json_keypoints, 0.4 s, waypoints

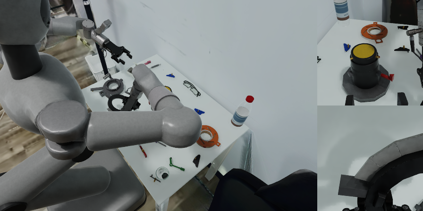R 297 22 74, -19 31 -93, -52 77 37, 21. L 401 175 247, 28 -91 -30, -96 -29 0, 50. Camera 21 -565 878, 39 49 -78, 78 -63 0
{"right": {"points": [320.0, -15.9, 186.1, 307.8, 5.8, 66.9, 286.3, 37.4, 81.9]}, "left": {"points": [368.1, 284.2, 283.1, 367.7, 164.7, 246.4, 434.7, 184.9, 246.7]}}

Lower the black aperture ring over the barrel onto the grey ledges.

{"right": {"points": [346.1, -62.3, 191.3, 315.5, 2.9, 94.8, 311.4, 17.4, 108.0]}, "left": {"points": [368.1, 284.2, 282.9, 367.5, 164.7, 246.2, 434.6, 184.9, 246.4]}}
